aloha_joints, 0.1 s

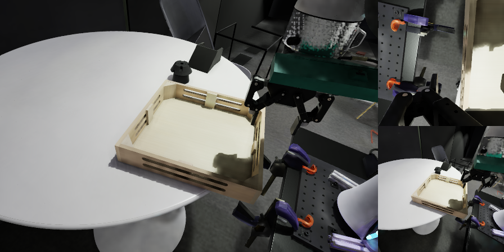R joints -25 -42 35 -162 28 120 65, 312 54 97, -3 2 -100, 98 20 -3, 79. Camera 352 425 375, 27 -68 -68, -88 -46 10
[-0.436, -0.740, 0.619, -2.826, 0.492, 2.089, 1.135, 0.90]

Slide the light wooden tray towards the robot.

[-0.405, -0.903, 0.562, -2.838, 0.469, 1.970, 1.136, 1.00]
